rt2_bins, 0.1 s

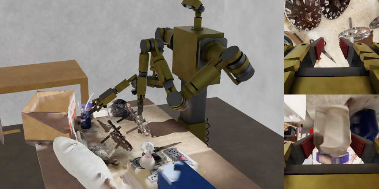R 615 -205 66, 83 -7 -55, 9 100 0, 66. L 411 182 192, 6 -4 -100, -44 -90 1, 38. Camera 953 1671 862, -33 -88 -34, -94 35 0

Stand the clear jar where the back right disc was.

0 121 132 128 128 128 128 176 128 128 128 128 128 128 138
